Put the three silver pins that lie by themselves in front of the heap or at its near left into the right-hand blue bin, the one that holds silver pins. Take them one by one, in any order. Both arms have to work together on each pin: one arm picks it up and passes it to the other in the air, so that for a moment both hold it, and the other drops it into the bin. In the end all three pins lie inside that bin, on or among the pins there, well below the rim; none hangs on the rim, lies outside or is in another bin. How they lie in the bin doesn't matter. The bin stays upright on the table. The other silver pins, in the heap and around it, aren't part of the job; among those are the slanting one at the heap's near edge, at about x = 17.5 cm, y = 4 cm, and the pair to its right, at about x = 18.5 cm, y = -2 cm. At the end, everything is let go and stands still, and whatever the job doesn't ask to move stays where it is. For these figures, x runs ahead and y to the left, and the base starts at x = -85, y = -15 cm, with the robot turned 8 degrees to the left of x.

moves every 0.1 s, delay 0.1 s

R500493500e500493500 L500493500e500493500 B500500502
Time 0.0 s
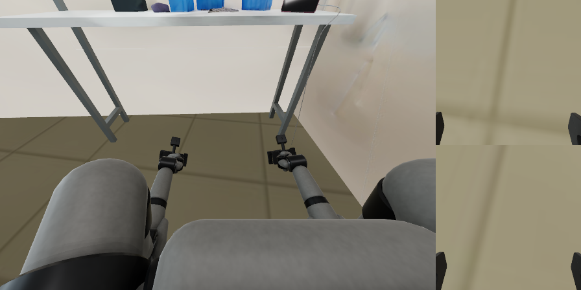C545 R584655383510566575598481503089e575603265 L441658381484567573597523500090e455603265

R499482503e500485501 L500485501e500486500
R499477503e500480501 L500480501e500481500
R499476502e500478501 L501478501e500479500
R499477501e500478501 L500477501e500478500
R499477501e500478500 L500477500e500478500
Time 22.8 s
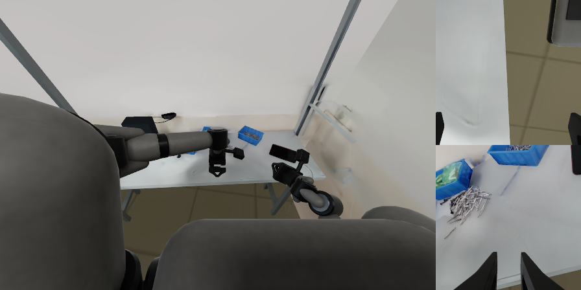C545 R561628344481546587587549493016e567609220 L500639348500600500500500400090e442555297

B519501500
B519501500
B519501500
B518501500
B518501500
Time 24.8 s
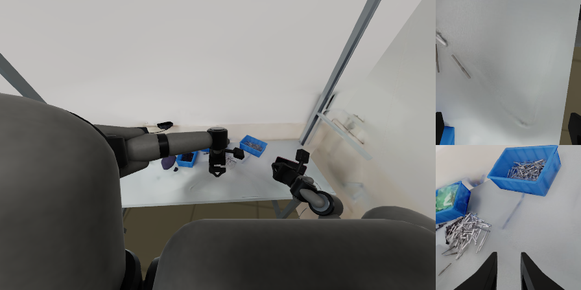C545 R561628344481546587587549493016e567609220 L500639348500600500500500400090e442555296

B519502500
B519502500
B518502500
B518501500
B518501500
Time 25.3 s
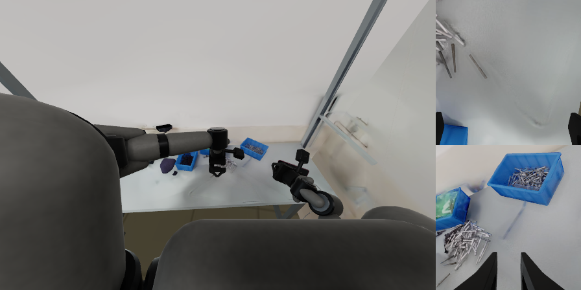C545 R561628344481546587587549493016e567609220 L500639348500600500500500400090e442555297

B519501500
B519501500
B519501500
B514501500
B509501500
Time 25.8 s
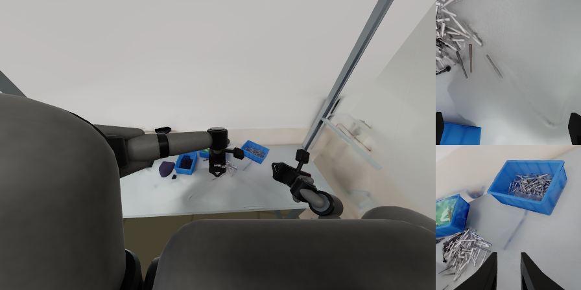C545 R561628344481546587587549493016e567609219 L500639348500600500500500400090e442555296

hold
hold
hold
hold
L499504501500498500460
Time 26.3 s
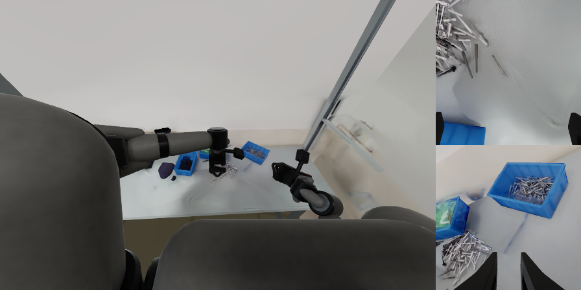C545 R561628344481546587587549493016e567609220 L500639348500600500500500400090e443556296

L497509501500496500460
L492523501500490500460
L488533502500485500463
L487541499499480500478
L489544498499478500493
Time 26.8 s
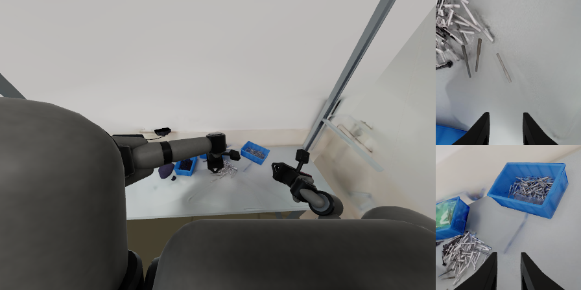C545 R561628344481546587587549493016e567609220 L496648350499600501516502401019e444563295

L494537497499480500500
L497530495499482500500
L500520497499486499500
L500515498499489499500
L499511498499494500500
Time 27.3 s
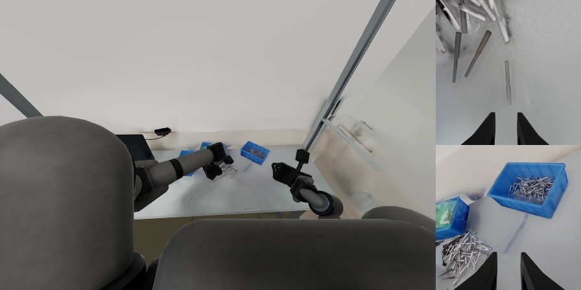C545 R561628344481546587587549493016e567609220 L493664350499600501547501412016e450577291

L500509498
L500505499
hold
L500499502
L500499502
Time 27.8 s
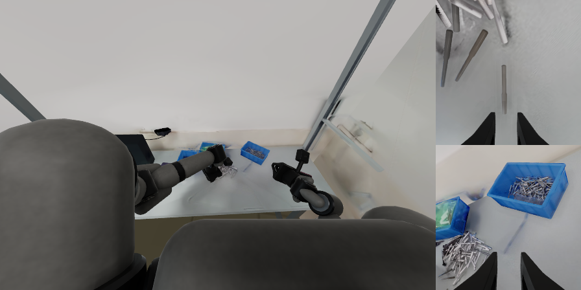C545 R561628344481546587587549493016e567609220 L492667349499600499549500413016e452580290

L500499502
hold
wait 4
L500501501
L500504500
L500506500500499500500
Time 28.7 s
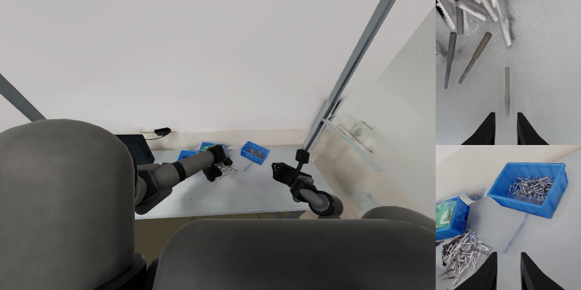C545 R561628344481546587587549493016e567609220 L492667349499600500549501413016e452580290

L500507499
L500504500
L501503500
L500503501
L500503500
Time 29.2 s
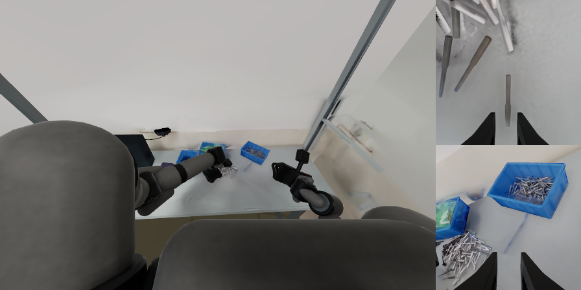C545 R561628344481546587587549493016e567609220 L492670349499600500549501413016e454581290

L500503499
L500502500
L501502500
hold
hold
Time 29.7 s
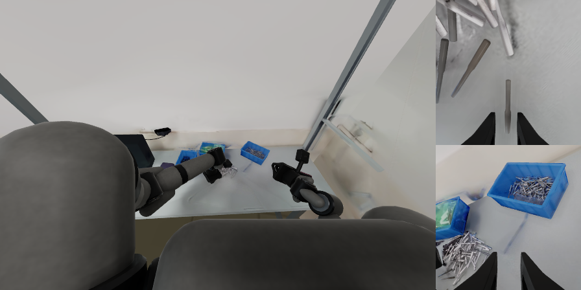C545 R561628344481546587587549493016e567609220 L492671349499600500550500413016e454582290

hold
hold
L500500500500500500495
L500500500500500500495
L500500499500500500495
L500500498500500500495
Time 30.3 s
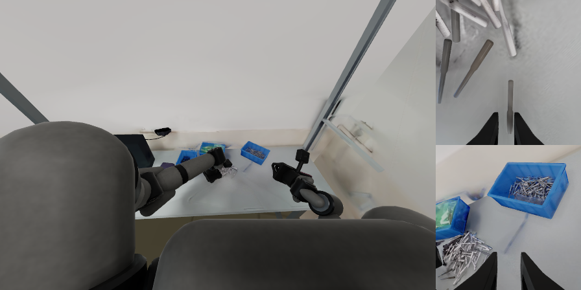C545 R561628344481546587587549493016e567609220 L492671350499600500550501413011e454582290

L500500498500500500495
L500500498500500500495
L500501497
L500501497
L501501497
R495501498 L501495497499500500509
R491503497 L501489497
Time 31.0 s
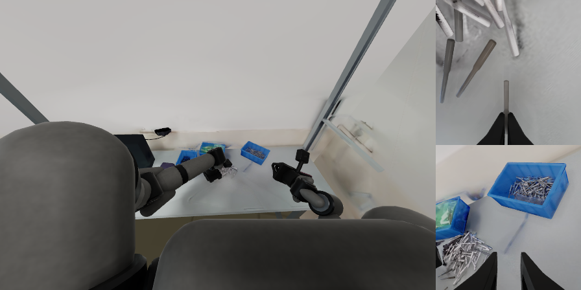C545 R560628344480545587586550493016e567608219 L492671350499600501550501413002e453581289

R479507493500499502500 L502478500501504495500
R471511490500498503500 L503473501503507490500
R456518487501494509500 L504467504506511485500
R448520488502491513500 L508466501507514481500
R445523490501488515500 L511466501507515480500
